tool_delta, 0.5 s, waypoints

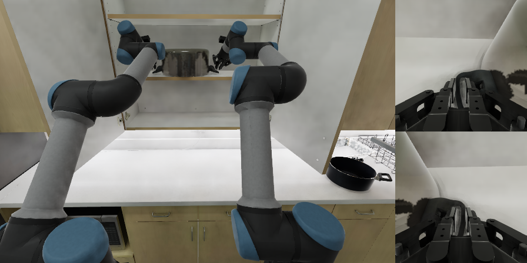R 131 107 1208, -24 67 70, 97 16 18, 15. L -279 105 1201, 22 66 71, 98 -16 -15, 16. Camera 800, 0 41 91, 100 0 0

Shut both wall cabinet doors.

R503498469500504499509 L501502471500503501509
